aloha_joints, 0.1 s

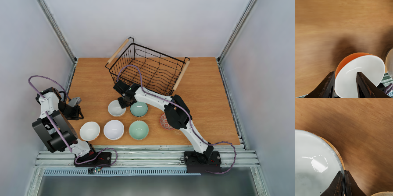R joints 55 135 117 -50 1 26, 321 141 62, 23 29 -93, 49 -86 -15, 3. L joints 34 87 63 -75 15 35, 206 387 108, 1 -31 -95, -1 -95 31, 28. Camera -162 6 962, 50 -1 -86, -1 -100 0
[0.587, 1.523, 1.094, -1.306, 0.270, 0.605, 0.30, 0.963, 2.359, 2.042, -0.875, 0.023, 0.456, 0.03]

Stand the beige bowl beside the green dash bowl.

[0.587, 1.523, 1.094, -1.306, 0.270, 0.605, 0.30, 0.967, 2.356, 2.043, -0.878, 0.026, 0.455, 0.00]
